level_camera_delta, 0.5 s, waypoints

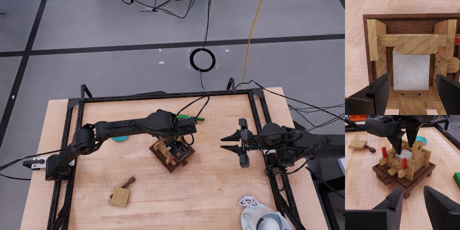R 187 824 284, -92 38 10, 11 0 99, 20. L -20 885 303, 7 99 7, 65 1 -76, 48. Camera 996, -1 90 44, 100 1 0

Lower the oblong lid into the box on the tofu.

R500500500500500500499 L489409415503534474519
